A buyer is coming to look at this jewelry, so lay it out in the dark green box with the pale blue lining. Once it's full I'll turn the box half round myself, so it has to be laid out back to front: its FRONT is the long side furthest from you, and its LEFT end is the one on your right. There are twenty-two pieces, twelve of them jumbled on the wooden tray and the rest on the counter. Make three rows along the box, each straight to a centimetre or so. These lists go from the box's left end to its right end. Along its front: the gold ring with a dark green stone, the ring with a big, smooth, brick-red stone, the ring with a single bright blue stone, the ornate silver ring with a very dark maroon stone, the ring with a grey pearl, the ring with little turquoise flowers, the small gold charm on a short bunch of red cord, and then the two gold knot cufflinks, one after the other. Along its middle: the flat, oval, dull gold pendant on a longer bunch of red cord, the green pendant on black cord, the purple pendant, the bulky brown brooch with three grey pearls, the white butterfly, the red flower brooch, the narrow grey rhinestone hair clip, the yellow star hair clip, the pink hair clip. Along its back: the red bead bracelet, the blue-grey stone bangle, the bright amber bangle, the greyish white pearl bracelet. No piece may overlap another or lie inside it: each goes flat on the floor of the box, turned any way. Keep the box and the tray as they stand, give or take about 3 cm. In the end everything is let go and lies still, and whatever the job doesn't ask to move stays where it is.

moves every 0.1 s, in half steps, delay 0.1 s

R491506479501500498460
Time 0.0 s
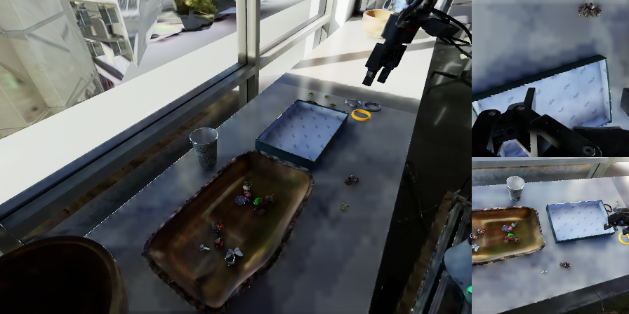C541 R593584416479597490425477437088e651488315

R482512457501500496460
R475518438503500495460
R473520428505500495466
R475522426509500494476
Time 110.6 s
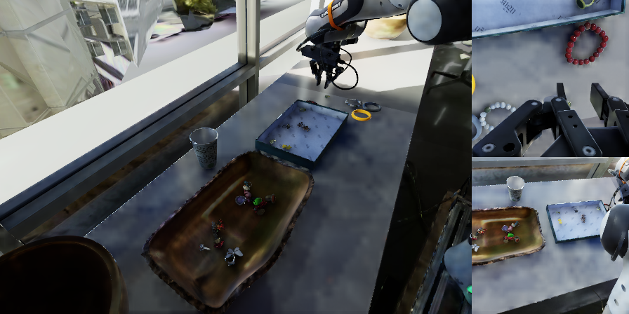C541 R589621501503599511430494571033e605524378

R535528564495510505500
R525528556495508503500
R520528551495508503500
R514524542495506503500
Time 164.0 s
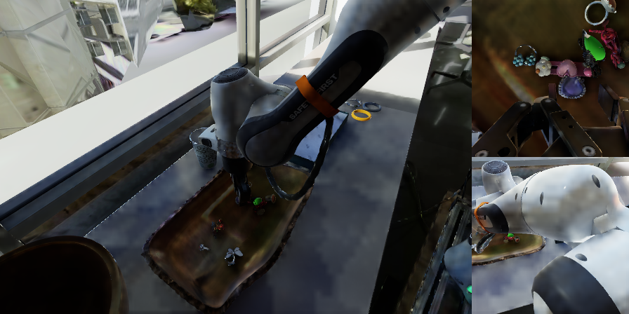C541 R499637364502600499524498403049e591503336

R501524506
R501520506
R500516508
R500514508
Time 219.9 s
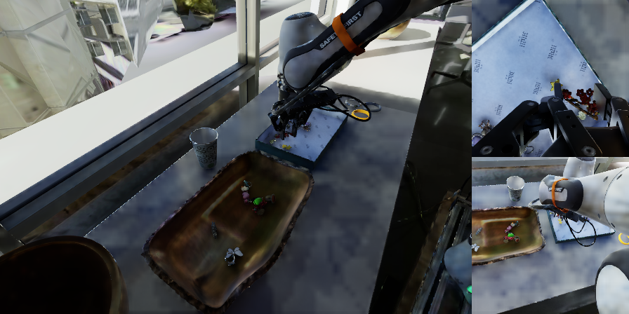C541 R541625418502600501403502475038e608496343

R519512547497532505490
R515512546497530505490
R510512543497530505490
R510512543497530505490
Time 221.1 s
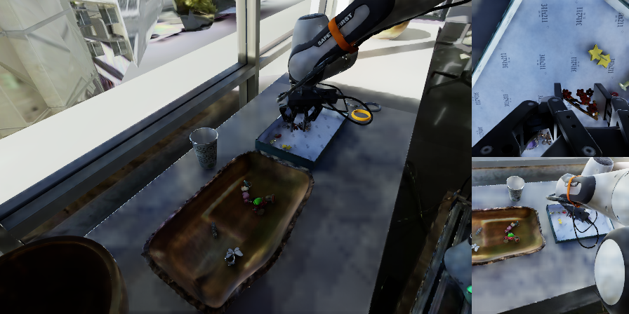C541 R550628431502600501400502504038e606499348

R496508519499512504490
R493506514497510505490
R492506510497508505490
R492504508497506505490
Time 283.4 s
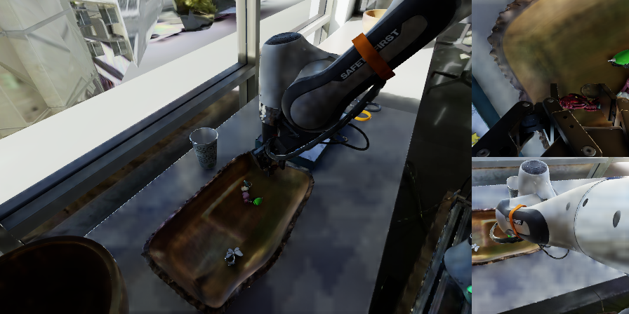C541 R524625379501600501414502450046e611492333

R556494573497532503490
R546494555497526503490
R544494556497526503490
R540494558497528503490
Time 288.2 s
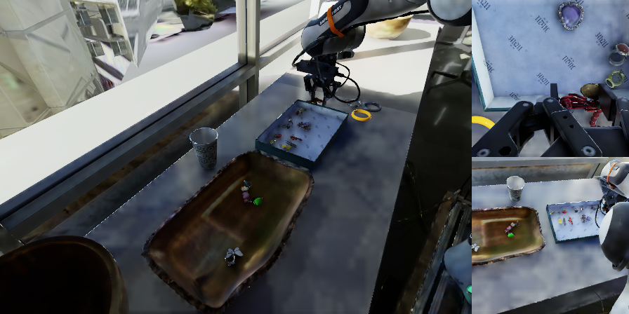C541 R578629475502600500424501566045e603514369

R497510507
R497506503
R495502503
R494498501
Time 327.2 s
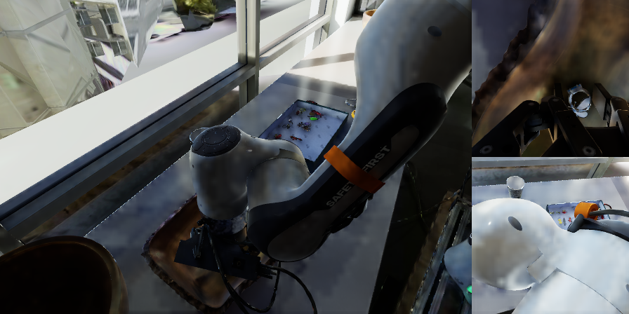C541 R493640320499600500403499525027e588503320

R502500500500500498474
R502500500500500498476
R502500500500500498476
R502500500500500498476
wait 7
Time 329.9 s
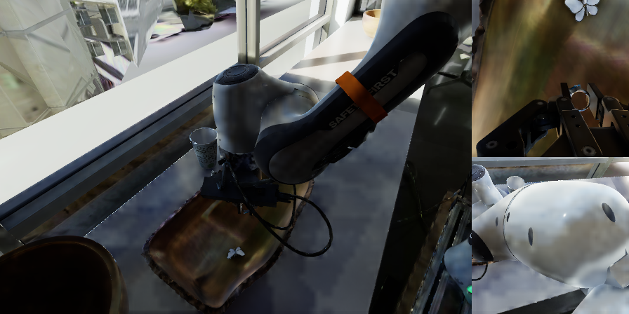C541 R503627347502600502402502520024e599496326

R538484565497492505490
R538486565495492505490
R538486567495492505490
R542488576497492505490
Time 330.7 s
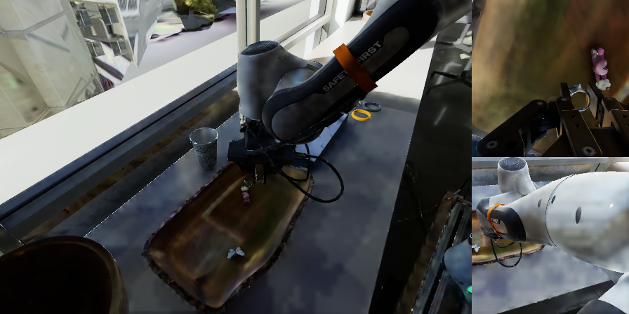C541 R513626370502600501401502515024e604495331

R535488564497492505490
R536488566497492505490
R537488570497492505490
R538488577499492504490
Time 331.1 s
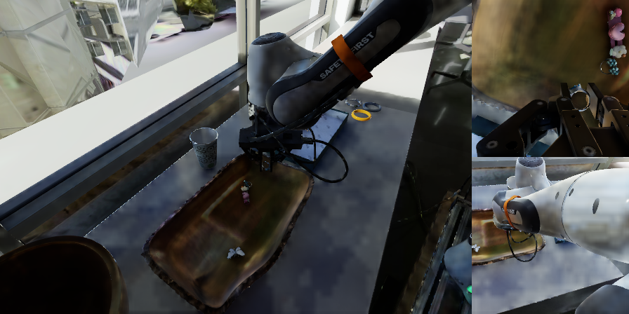C541 R519626383502600501401502512024e605495334

R532488567499492504490
R528488569499492504490
R527488574497492505490
R528490584497490505490
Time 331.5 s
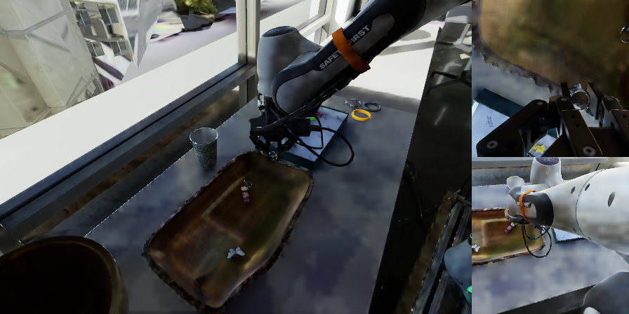C541 R525625393502600501400502509024e606495336

R523492573499492504490
R522496577499492504490
R522500579499492504490
R525502589499492502490
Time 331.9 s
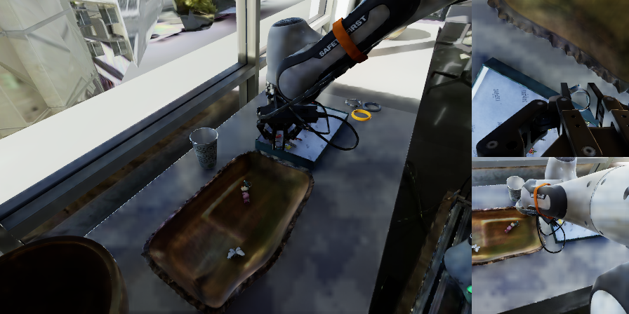C541 R530624403501600501400501507024e607495339

R520504579499492502490
R519504584499492502490
R520504586499492502490
R524504593499492502490
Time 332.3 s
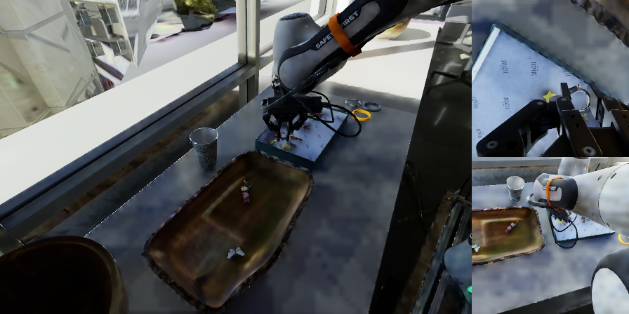C541 R535624414501600500400501504024e606497342

R518504580499492502490
R519506584499492502490
R520506588499492502490
R524506595499492502490
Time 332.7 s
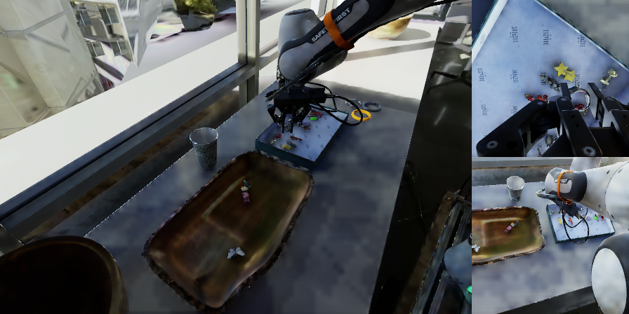C541 R539624425501600500400501501024e605499346

R519506584500492502490
R520508586501492504490
R520510588499492504490
R524510597499492504490
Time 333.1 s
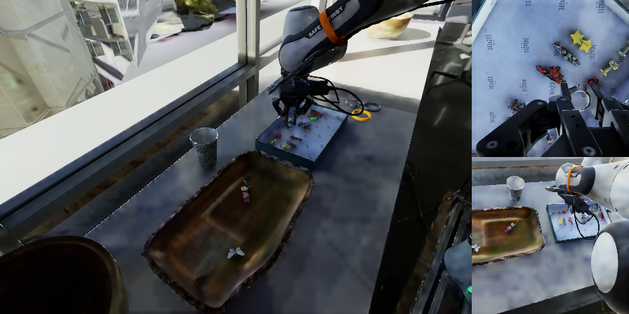C541 R544625437501600500400501498024e603502351

R522508585499492502490
R523510589500492502490
R521510592500492502490
R523512597500492502490
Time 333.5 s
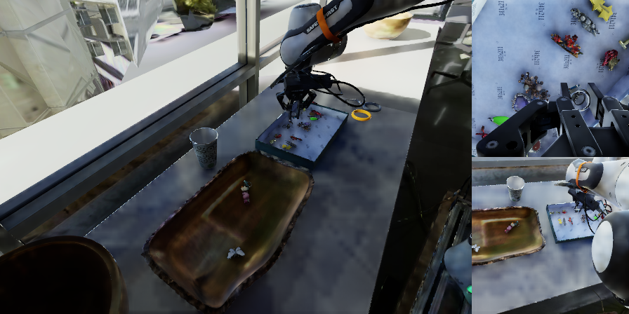C541 R549625449501600500400501496024e602505357

R520512588499492504490
R519514582499492504490
R515514573499494504490
R511512565501494504490
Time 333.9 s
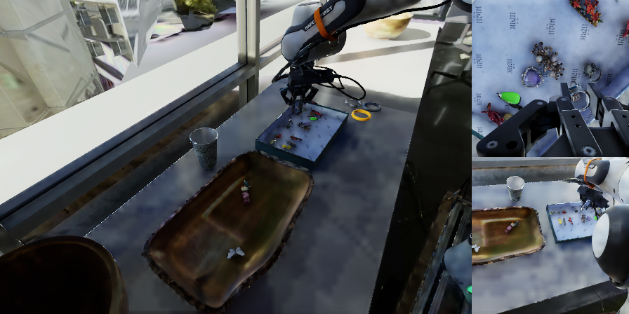C541 R554627459501600500400501493024e601509362

R503510549
R502510543
R501508539
R503508538
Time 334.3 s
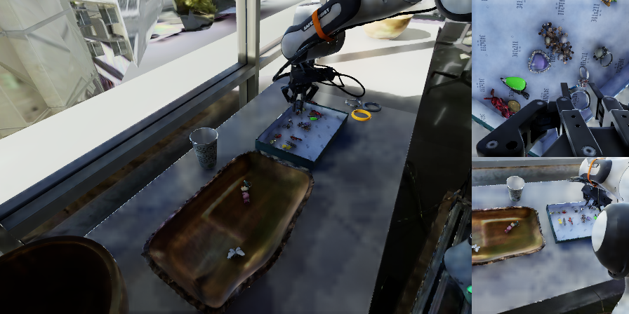C541 R555628463502600500400502492024e601512365

R505508538499496504490
R504510536
R504510536
R504510534
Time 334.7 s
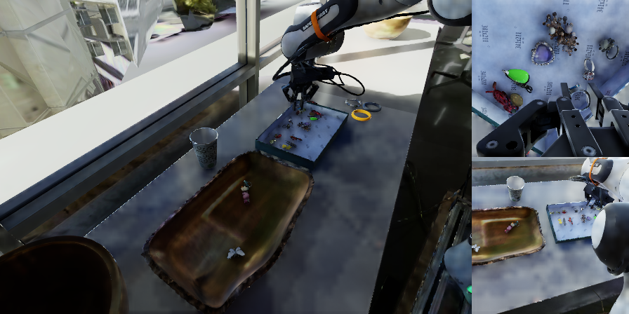C541 R556629467502600500400502492024e600514367

R501508531
R500506525
R497504521
R496502517
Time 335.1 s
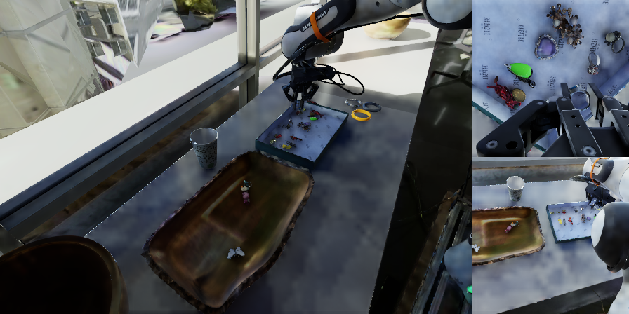C541 R557629469502600500400502491024e600515368

R497502515
R497502515
R499504513
R498504509
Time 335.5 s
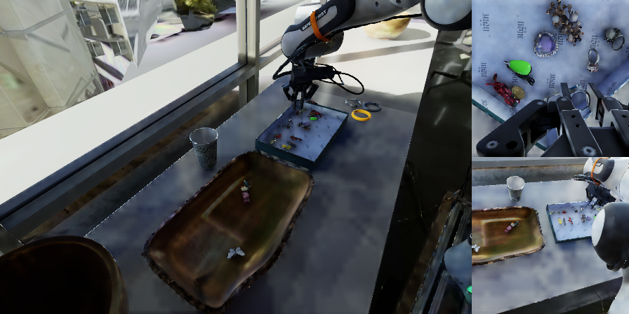C541 R557629470501600500400501491024e600516369

R497502505
R496500501
hold
hold
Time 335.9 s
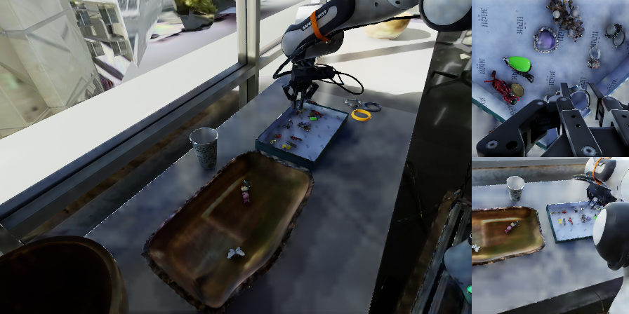C541 R557630471500600499400500490024e600517370

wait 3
R500518502
R500534502
R500536502
R499540506
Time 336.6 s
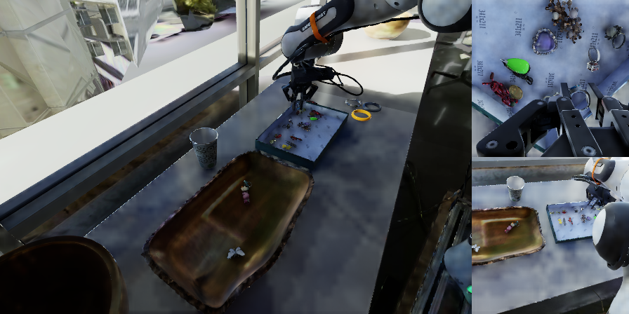C541 R556631470500600499400500490024e600517370

R498540509
R496536511
R496530511
R496526511
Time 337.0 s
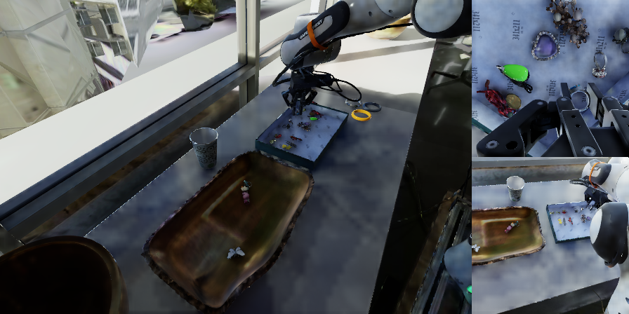C541 R557637470501600498400500491024e599519371

R496522511
R496518511
R496516509
R496516509
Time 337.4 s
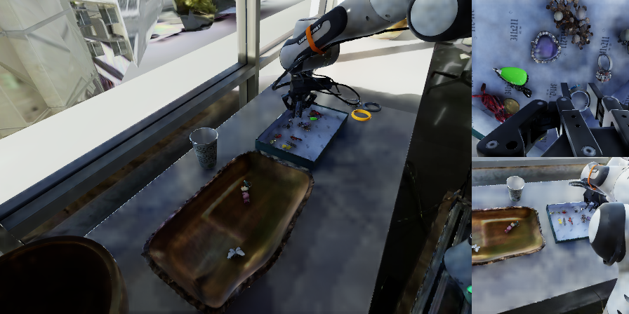C541 R557640470501600498400500491024e598521372

R496514507
R497512507
R497510507
R499506506
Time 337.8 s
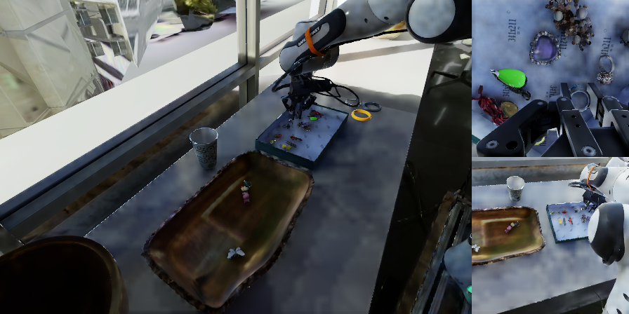C541 R557641470501600498400500491024e598522372

R499504506
R497504507
R497504507
R497504507
R499504504
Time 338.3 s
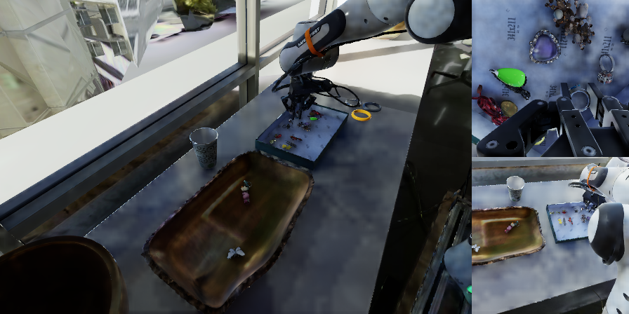C541 R556642470500600499400500491024e598522373

hold
hold
hold
hold
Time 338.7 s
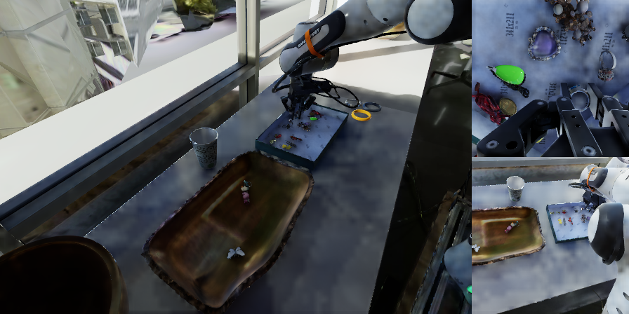C541 R556642471500600500400500490024e598522373

hold
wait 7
R500498498500498500514
R500496498500498500509
R500496498500500500509
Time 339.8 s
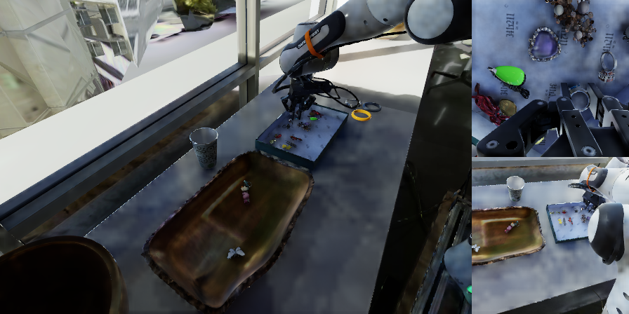C541 R556642471500600500400500490028e598522373

hold
hold
hold
hold
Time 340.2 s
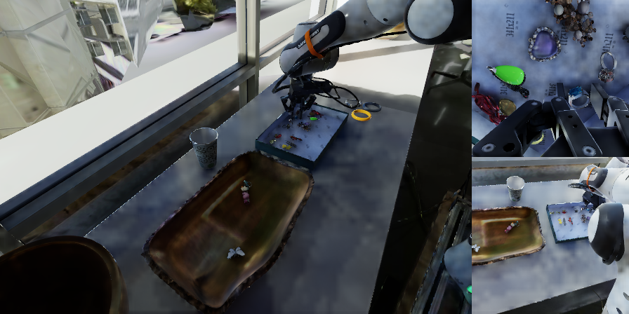C541 R556642471500600500401500490033e598522373

hold
hold
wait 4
R500476500
R502452500
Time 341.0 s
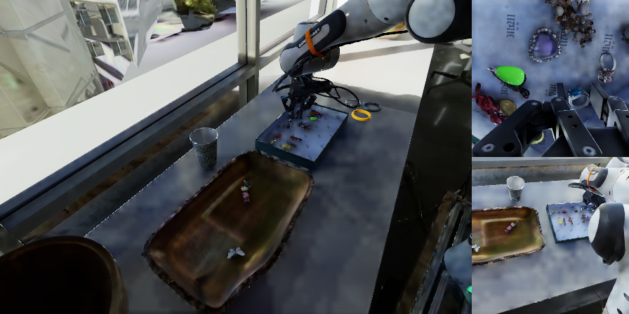C541 R556642471499600500401499490033e598521372

R501430498
R504418493
R503420477497498497500
R502428463499496494500
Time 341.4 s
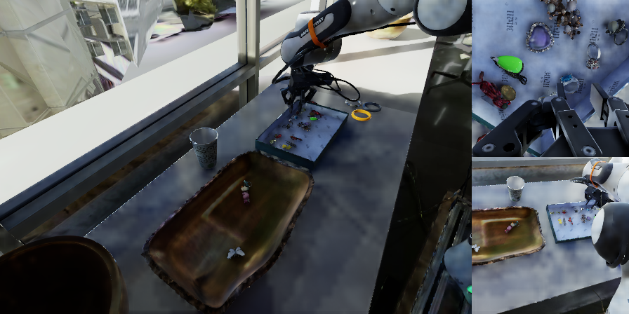C541 R555633471497600501401497490033e600518370

R495446444498492492525
R492460430498492490525
R490472422498492490521
R492476422500492490512
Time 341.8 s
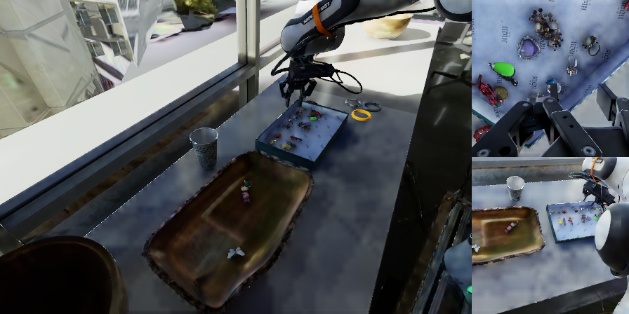C541 R551625465496600500401496487050e602512365

R491480418500492490500
R488480414502492491500
R484480413503492493500
R491484434504494493500
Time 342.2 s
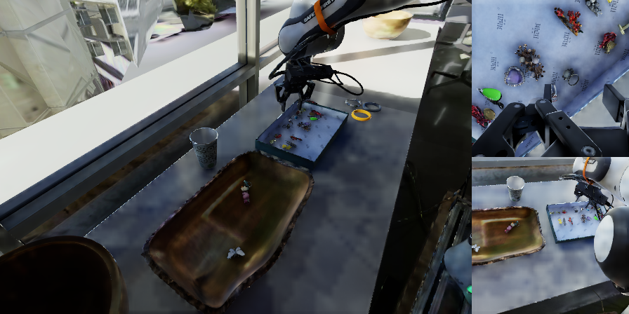C541 R546622450498600498402497482057e603506358

R489484435505494495500
R487486433505492495500
R481488426505492495500
R486490440505494495500
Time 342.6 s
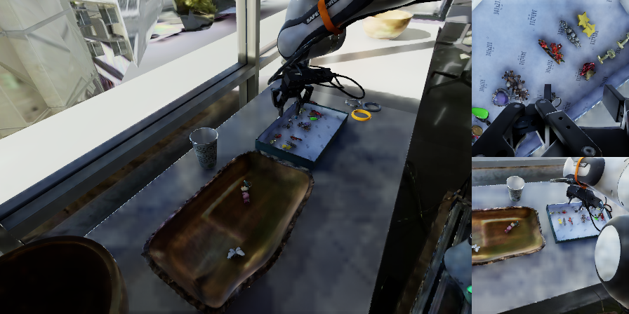C541 R542620440498600498402498478057e604502353

R484490438505494497500
R481490435505492497500
R477488427505492497500
R483490442505494497500
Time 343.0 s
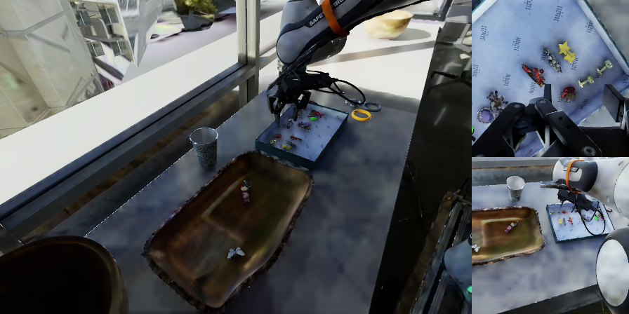C541 R538619429498600497403498474057e606499348

R480490441505494497500
R480490439507492496500
R476492432507492496500
R481492445507494496500
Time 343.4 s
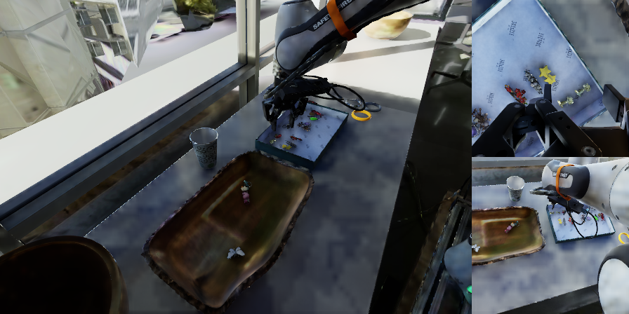C541 R534618418499600497404498471057e608496343

R478492441505494497500
R478492439505494497500
R472494433505492497500
R478494448505494497500
